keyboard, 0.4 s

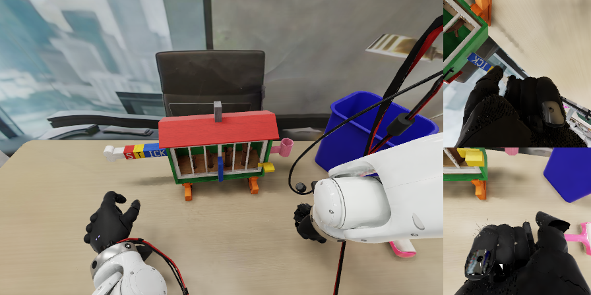R 255 507 260, 48 42 77, 40 -89 22, 22, tips -21 -136 202, -16 -161 196, -21 -125 110, -6 -125 109, 8 -117 98. L -236 474 265, 27 32 91, -96 6 27, 22, tips -12 128 204, -3 156 196, -19 123 108, -9 124 94, 8 116 92. Camera 612, 0 72 69, 100 0 0

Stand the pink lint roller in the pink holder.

R> d30 f19 s35 k5 e30 j21 z3 L> z2
